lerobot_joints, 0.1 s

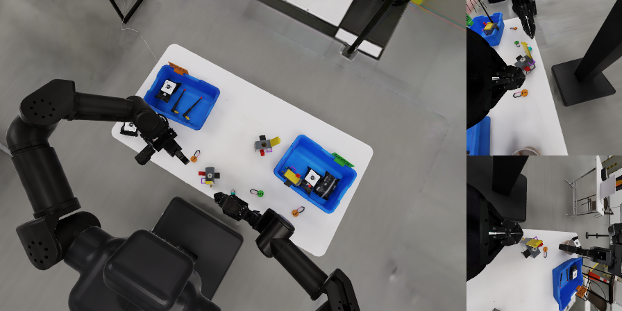R joints 109 -118 -73 -129 -43 21 16, 258 -18 120, -2 70 -71, 100 2 0, 0. L joints -118 49 -147 -106 -42 -40 -5, 315 178 126, -13 -42 -90, 24 87 -44, 0. Camera 292 -82 1152, 15 9 -98, 52 -85 0
{"right_j1.pos": 108.6, "right_j2.pos": -118.2, "right_j3.pos": -72.5, "right_j4.pos": -129.0, "right_j5.pos": -43.3, "right_j6.pos": 21.0, "right_j7.pos": 15.9, "right_grip.pos": 0, "left_j1.pos": -117.6, "left_j2.pos": 49.4, "left_j3.pos": -146.6, "left_j4.pos": -105.6, "left_j5.pos": -42.2, "left_j6.pos": -39.9, "left_j7.pos": -5.0, "left_grip.pos": 0}

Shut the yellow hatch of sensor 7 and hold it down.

{"right_j1.pos": 108.6, "right_j2.pos": -118.2, "right_j3.pos": -72.5, "right_j4.pos": -129.0, "right_j5.pos": -43.3, "right_j6.pos": 21.0, "right_j7.pos": 15.9, "right_grip.pos": 0, "left_j1.pos": -116.6, "left_j2.pos": 50.9, "left_j3.pos": -147.9, "left_j4.pos": -105.4, "left_j5.pos": -33.5, "left_j6.pos": -37.3, "left_j7.pos": -9.8, "left_grip.pos": 0}
